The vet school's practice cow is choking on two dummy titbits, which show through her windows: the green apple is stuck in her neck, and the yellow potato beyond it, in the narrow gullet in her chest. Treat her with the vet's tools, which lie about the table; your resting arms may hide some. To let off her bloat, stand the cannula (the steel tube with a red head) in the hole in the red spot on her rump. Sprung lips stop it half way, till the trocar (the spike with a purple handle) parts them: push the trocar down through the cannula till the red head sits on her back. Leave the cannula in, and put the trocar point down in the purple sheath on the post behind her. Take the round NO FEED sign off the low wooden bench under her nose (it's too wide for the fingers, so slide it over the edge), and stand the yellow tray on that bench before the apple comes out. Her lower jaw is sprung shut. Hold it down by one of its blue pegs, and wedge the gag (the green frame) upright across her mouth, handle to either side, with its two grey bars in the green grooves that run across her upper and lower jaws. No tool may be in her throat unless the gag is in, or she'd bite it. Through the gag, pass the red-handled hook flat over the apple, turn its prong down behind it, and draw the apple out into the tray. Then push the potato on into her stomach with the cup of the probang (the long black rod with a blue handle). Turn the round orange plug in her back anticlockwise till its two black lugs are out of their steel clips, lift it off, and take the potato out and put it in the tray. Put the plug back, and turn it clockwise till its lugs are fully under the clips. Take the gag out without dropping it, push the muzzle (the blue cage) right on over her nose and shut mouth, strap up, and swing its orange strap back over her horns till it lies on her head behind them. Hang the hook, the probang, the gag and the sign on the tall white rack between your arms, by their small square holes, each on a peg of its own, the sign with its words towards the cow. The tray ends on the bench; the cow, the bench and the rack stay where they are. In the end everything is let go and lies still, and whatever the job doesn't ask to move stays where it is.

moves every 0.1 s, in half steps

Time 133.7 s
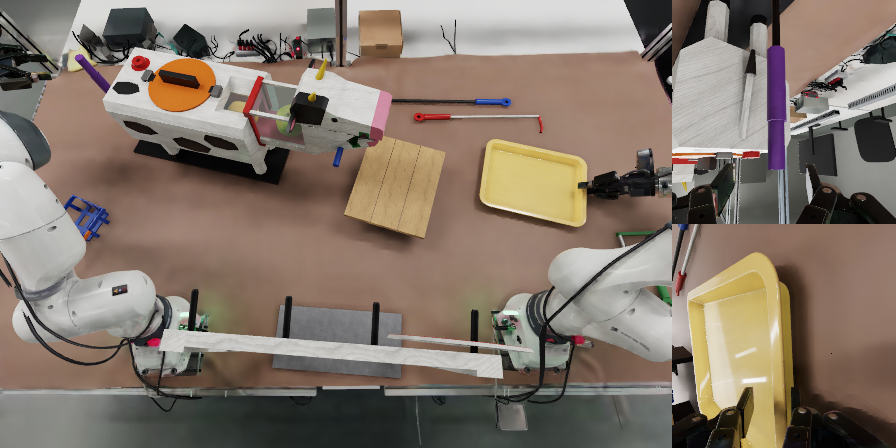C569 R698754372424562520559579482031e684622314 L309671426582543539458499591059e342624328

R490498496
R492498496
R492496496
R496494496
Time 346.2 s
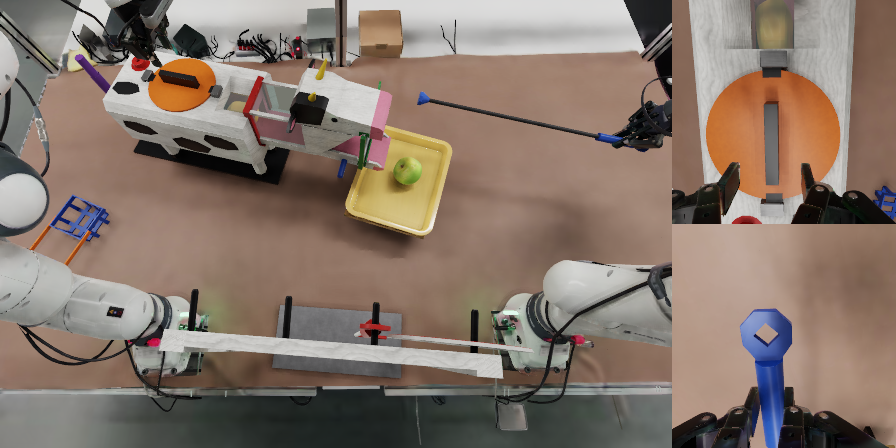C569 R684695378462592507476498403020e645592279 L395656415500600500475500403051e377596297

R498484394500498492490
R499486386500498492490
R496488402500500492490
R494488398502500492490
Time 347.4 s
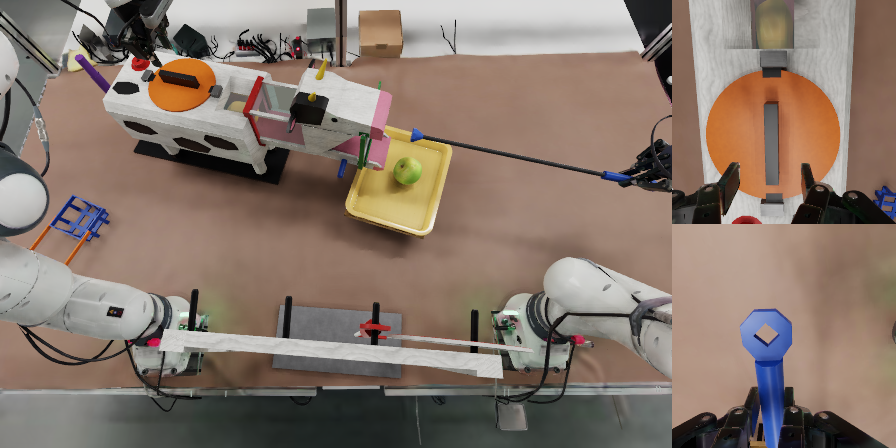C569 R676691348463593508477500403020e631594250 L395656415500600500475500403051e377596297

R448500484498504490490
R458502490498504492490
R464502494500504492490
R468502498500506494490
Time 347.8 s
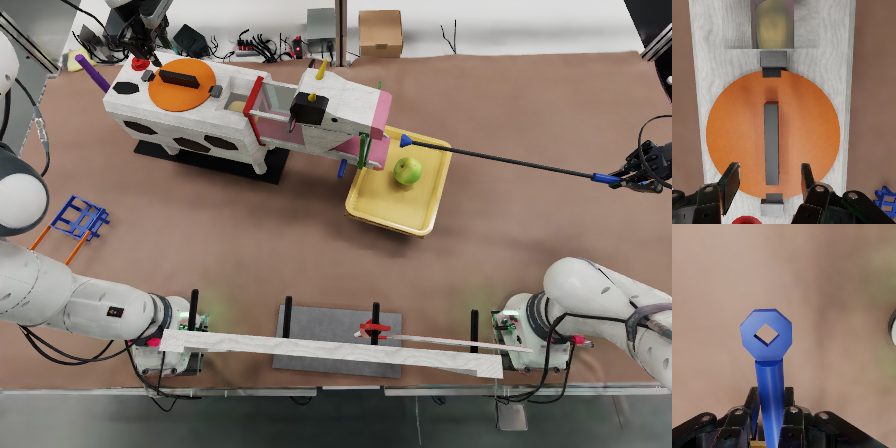C569 R670692347465593507478499403020e628595247 L395656415500600500475500403051e377596297

R470500500502506494490
R470500502502506496490
R470498504504506496490
R470498504504506496490
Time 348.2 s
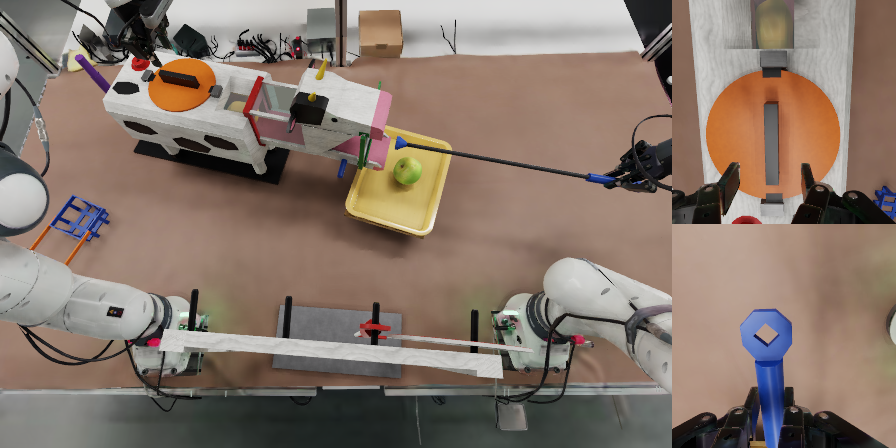C569 R667692347466594505478498402020e627596246 L395656415500600500475500403051e377596297

R470498506504506496490
R474498506506508498490
R480498504506508498490
R486500504506508498490
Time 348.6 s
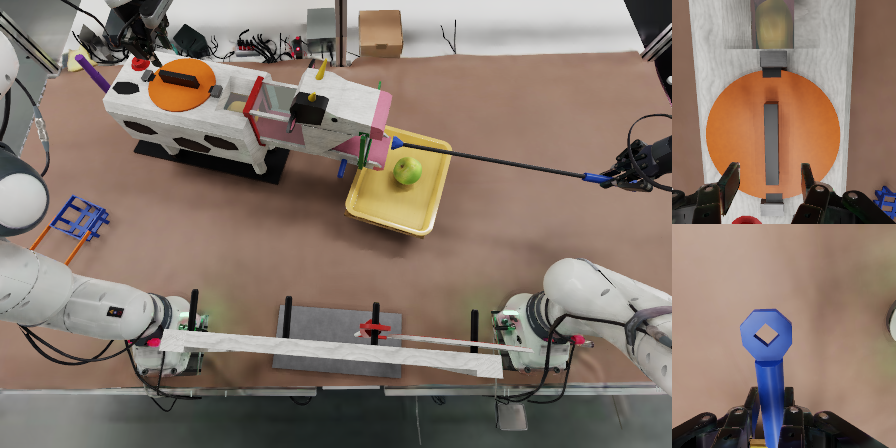C569 R665692347466594505478497402020e627596245 L395656415500600500475500403051e377596297

R488500502506508496490
R488500504506508496490
R488498504506508496490
R488498504506506498490
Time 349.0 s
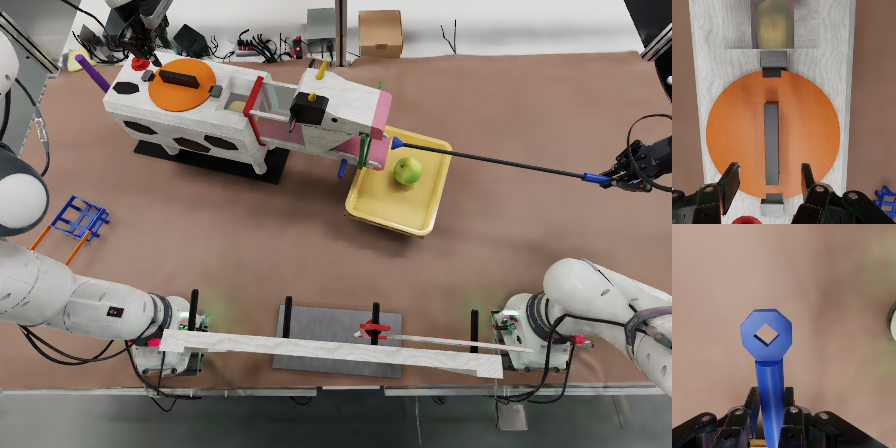C569 R665692347466594505478498402020e627596245 L395656415500600500475500403051e377596297

R488498502504506498490
R488498502504506498490
R488498502504506498490
R488498502504506498490
R488498502504506498490
R490498502504506498490
R492500502504504498490
R496500500
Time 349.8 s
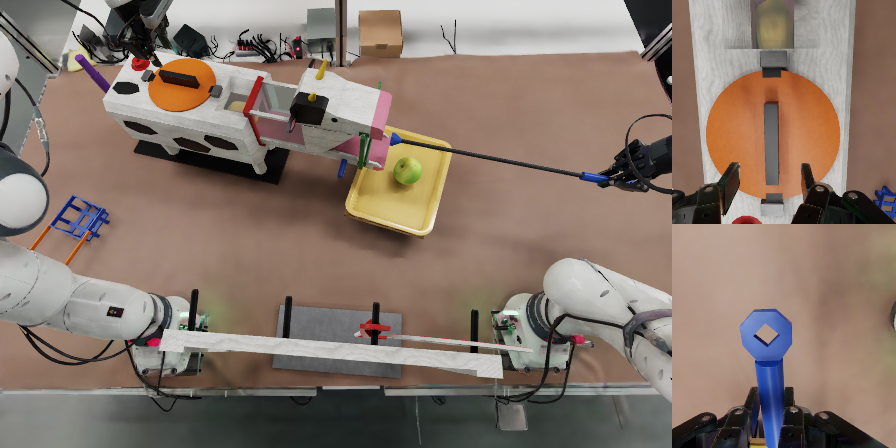C569 R664692348467594507476499403020e626597243 L395656415500600500475500403051e377596297

hold
hold
hold
R502500504
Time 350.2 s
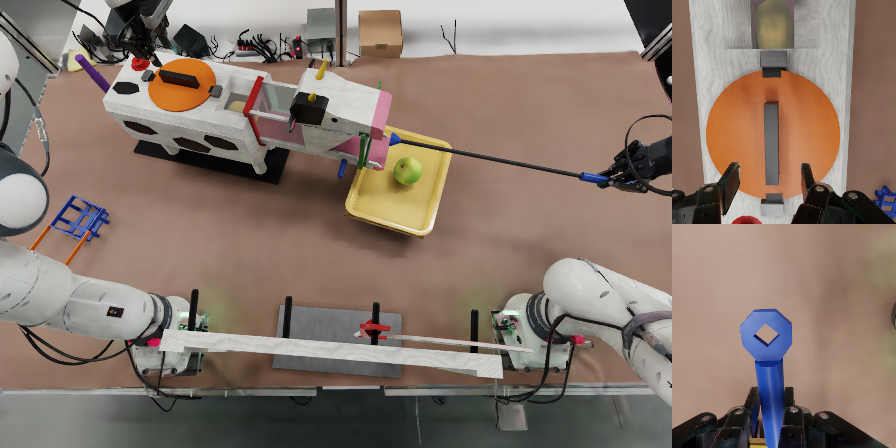C569 R663692347467594508476500403020e625597242 L395656415500600500475500403051e377596297

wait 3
R484500506
R466498512
R442498516
R428498518
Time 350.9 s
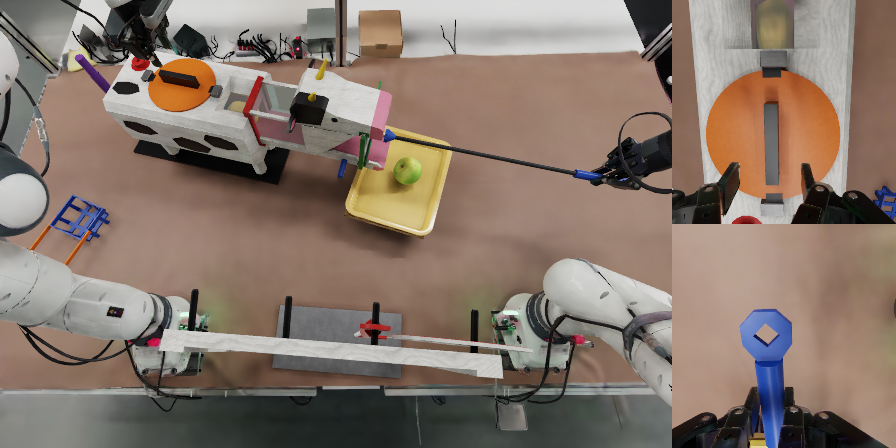C569 R658691350466594508475499403020e625597242 L395656415500600500475500403051e377596297

R416498518
R412498518
R428498514
R428500514
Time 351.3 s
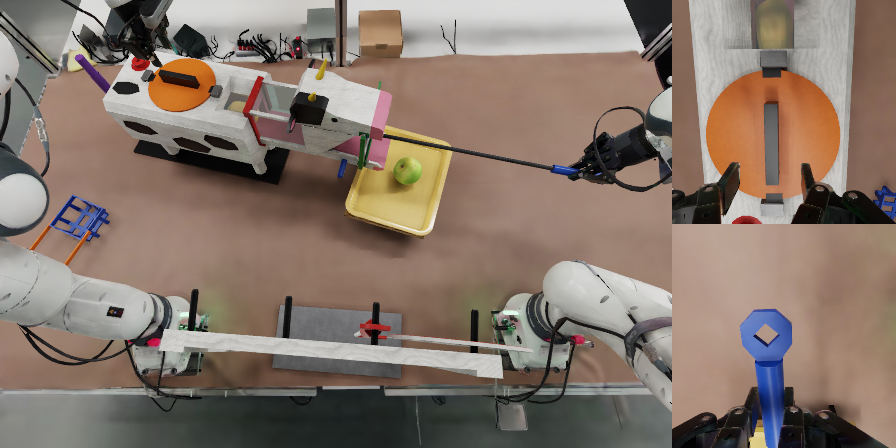C569 R647691353466594507476499403020e624598240 L395656415500600500475500403051e377596297

R426500516
R436500514
R430500514
R424500516
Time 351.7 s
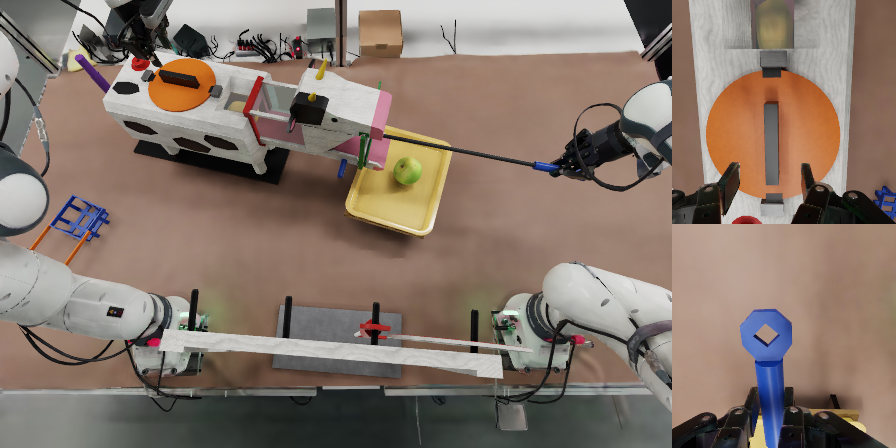C569 R634691356466594508475499403020e624599238 L395656415500600500475500403051e377596297

R434500514
R428500516
R424500518
R436500516
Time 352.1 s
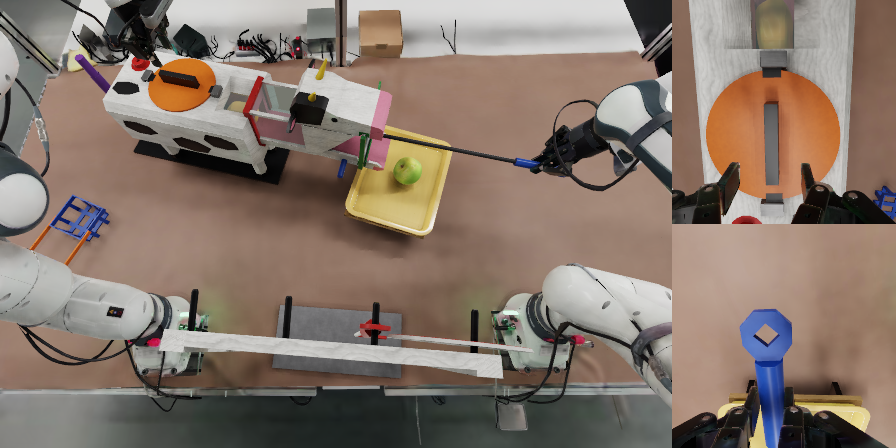C569 R623691358467594508475500403020e624599238 L395656415500600500475500403051e377596297

R430502518
R424506520
R438506518
R432512522
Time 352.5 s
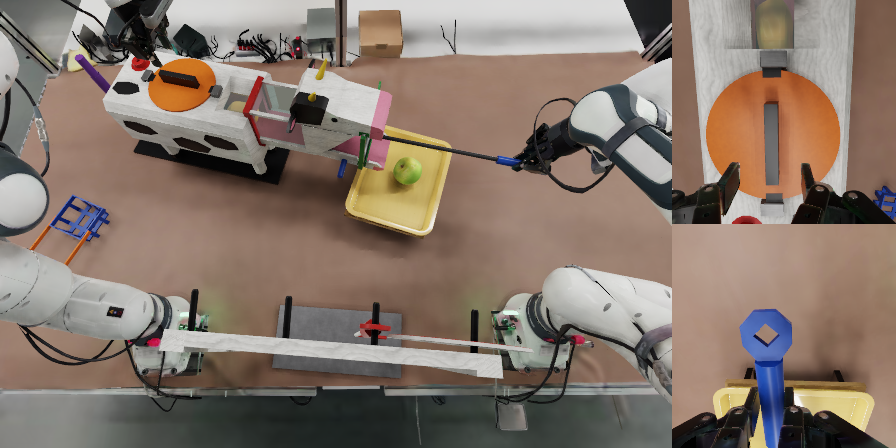C569 R612692360467594509475501403020e624600237 L395656415500600500475500403051e377596297

R426516526
R440516524
R434518528
R426518532
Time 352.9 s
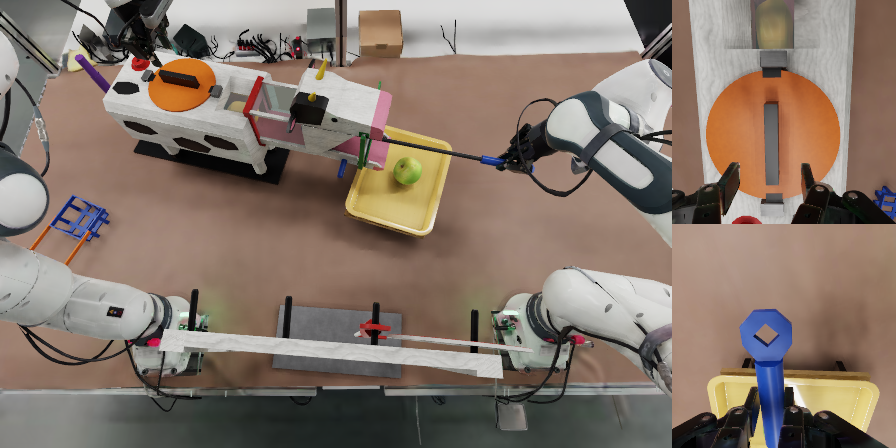C569 R604693361468594510474502403020e624599238 L395656415500600500475500403051e377596297

R418516536
R414514538
R416510536496498504490
R422508536496498504490
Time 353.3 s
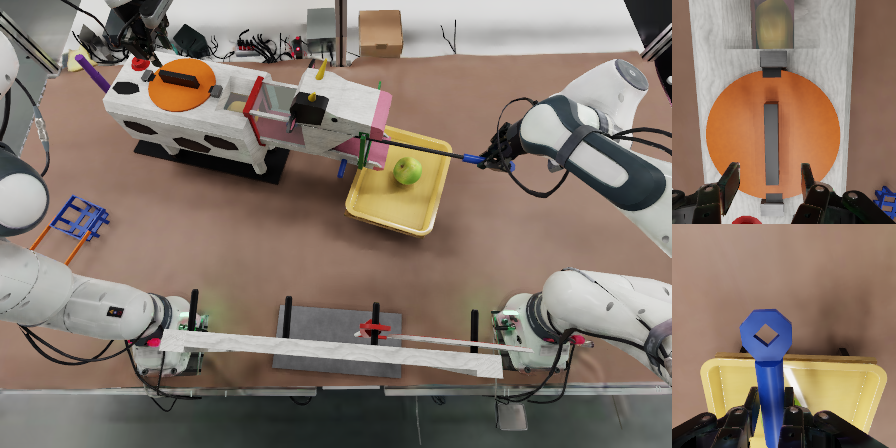C569 R592695364469594511474502403020e624597242 L395656415500600500475500403051e377596297

R444506530496498504490
R450504528494496504490
R452502526494496504490
R452502526496496504490
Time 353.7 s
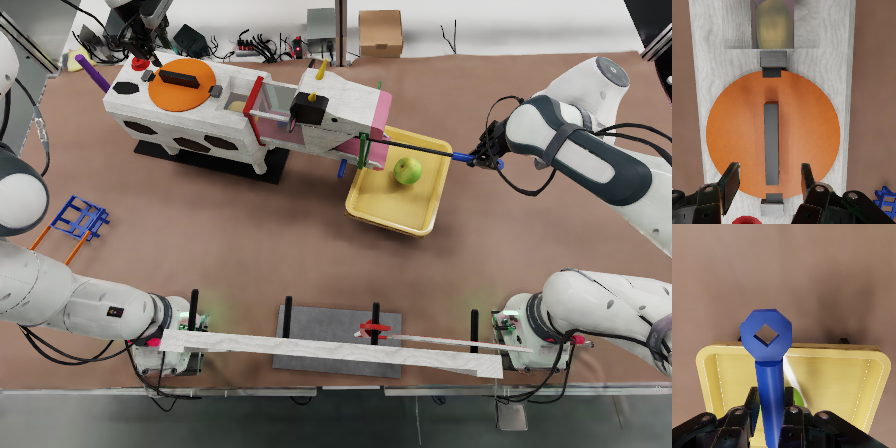C569 R586696366469594510474502403020e624596246 L395656415500600500475500403051e377596297

R458502524496498504490
R462504522496498504490
R466502522496498504490
R466502522496496504490
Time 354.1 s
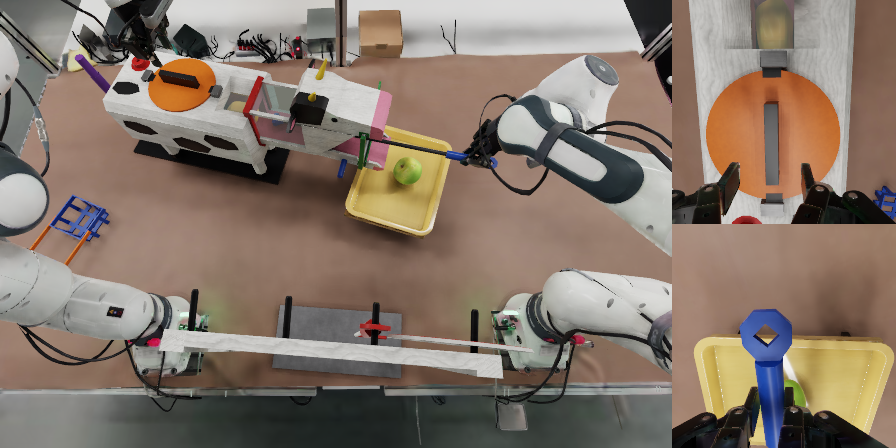C569 R583696367469594511473502404020e624596248 L395656415500600500475500403051e377596297

R466502522496496504490
R464502520496496504490
R466504520496496504490
R472504518496496504490
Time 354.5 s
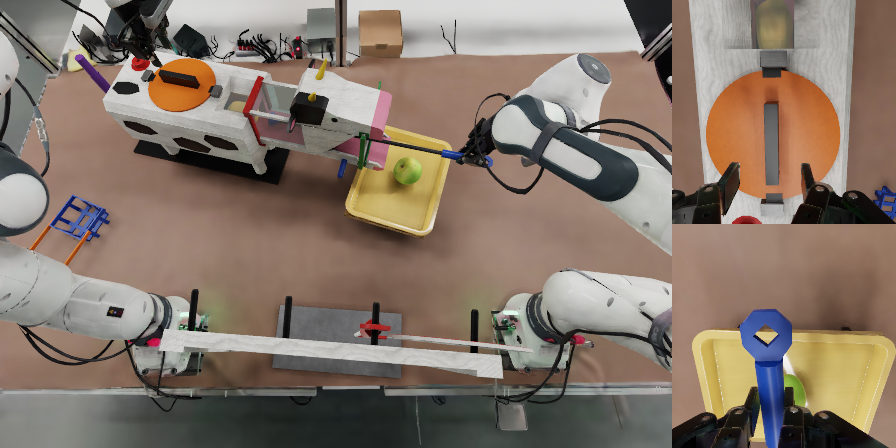C569 R580696368469594510474502404020e623595249 L395656415500600500475500403051e377596297

R478502518496496504490
R482502516496498504490
R484502516496498504490
R486502514
